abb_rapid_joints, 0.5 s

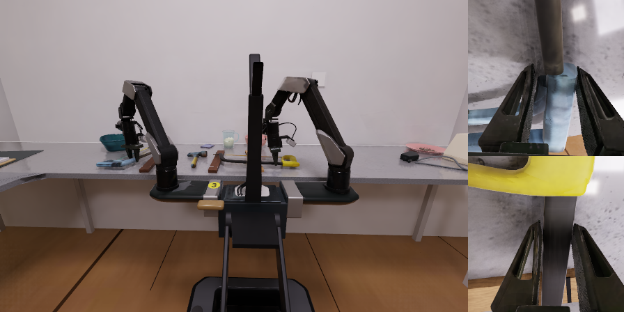R joints 45 121 -67 39 -7 137, 218 -129 33, -5 -13 -99, -100 2 5, 22. L joints 47 128 -82 43 -3 67, 251 593 28, -3 -4 -100, -35 -94 5, 31. Camera -787 40 389, 95 3 -31, 4 -100 0
T_ROB_R: MoveAbsJ [44.8,120.8,-67.0,38.8,-7.3,137.0], vmax, fine, tool0;
T_ROB_R: g_MoveTo 21.8;
T_ROB_L: MoveAbsJ [46.9,127.6,-81.7,42.7,-2.7,66.7], vmax, fine, tool0;
T_ROB_L: g_MoveTo 30.9;

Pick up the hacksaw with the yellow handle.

T_ROB_R: MoveAbsJ [44.6,121.3,-66.2,37.2,-7.3,136.9], vmax, fine, tool0;
T_ROB_R: g_MoveTo 0.0;
T_ROB_L: MoveAbsJ [47.3,128.8,-81.5,40.2,-2.1,67.0], vmax, fine, tool0;
T_ROB_L: g_MoveTo 0.0;
